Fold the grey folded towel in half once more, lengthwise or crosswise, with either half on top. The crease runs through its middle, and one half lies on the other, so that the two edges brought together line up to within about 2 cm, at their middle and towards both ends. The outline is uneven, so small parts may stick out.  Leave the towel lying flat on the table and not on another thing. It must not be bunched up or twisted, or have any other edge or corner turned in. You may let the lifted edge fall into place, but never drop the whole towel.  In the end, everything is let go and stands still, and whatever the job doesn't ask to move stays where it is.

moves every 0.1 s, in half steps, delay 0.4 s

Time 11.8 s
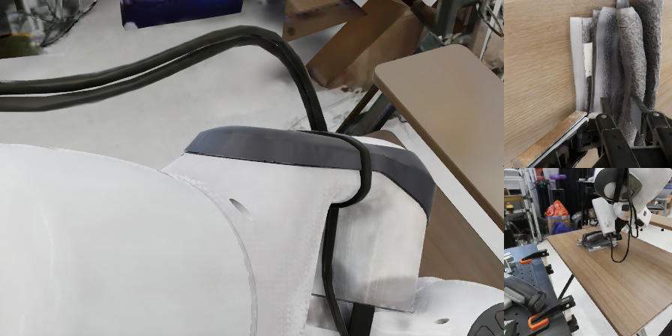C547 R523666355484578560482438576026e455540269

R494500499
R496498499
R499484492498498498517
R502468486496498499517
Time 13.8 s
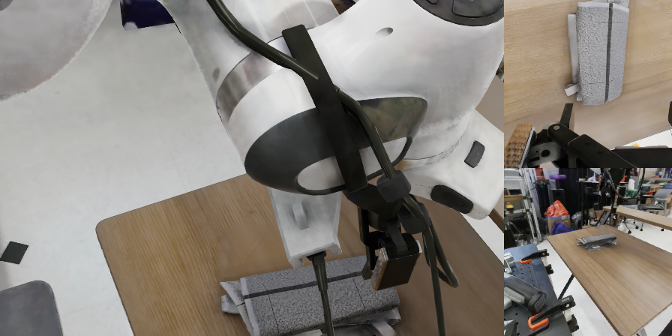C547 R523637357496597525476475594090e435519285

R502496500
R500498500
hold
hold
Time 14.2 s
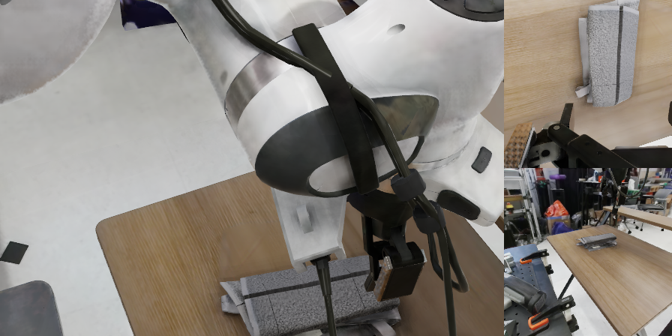C547 R524637354495598521477478595090e435519285

hold
hold
hold
hold
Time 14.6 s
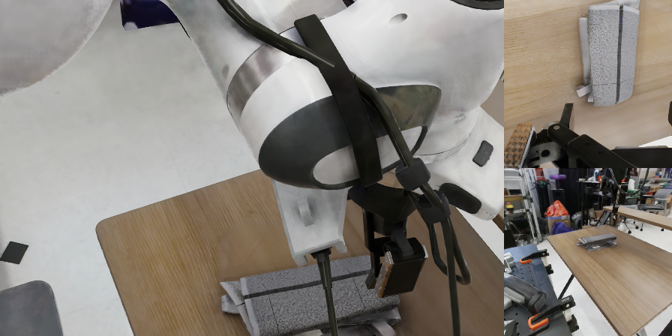C547 R524637354495598520478479595090e435519286

hold
hold
hold
hold
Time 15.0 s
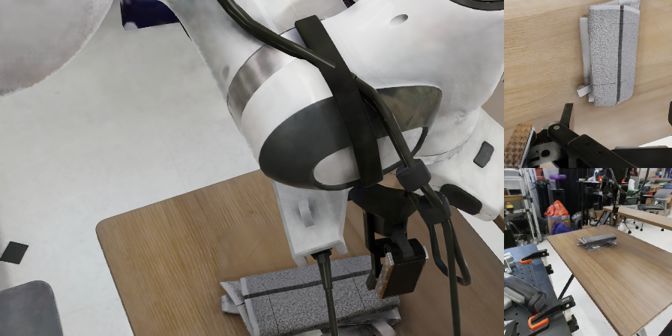C547 R524637354495598520478479595090e435519286

hold
hold
hold
hold
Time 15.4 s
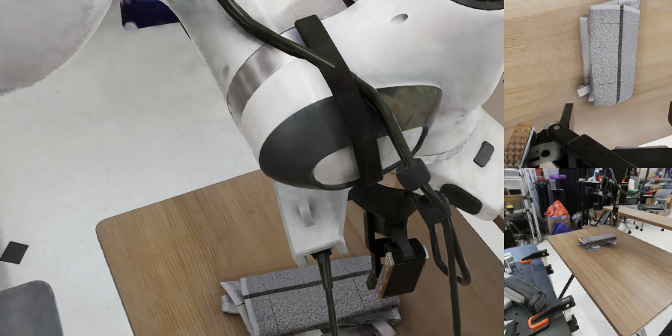C547 R524636354495598520478479595090e435519286

hold
hold
hold
hold
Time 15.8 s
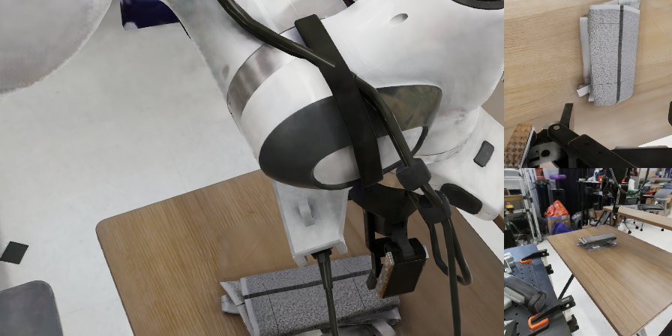C547 R524636354495598520478479595090e435519286

done
